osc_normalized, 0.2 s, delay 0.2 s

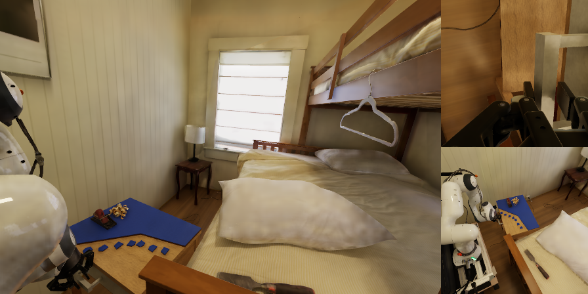R 307 346 -124, 26 -2 -97, 96 -7 26, 30. Camera 15 -280 538, 90 37 -24, 39 -92 7

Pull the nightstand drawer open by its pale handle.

[-0.004, 0.003, -0.009, 0.000, 0.000, 0.000, 0.39]
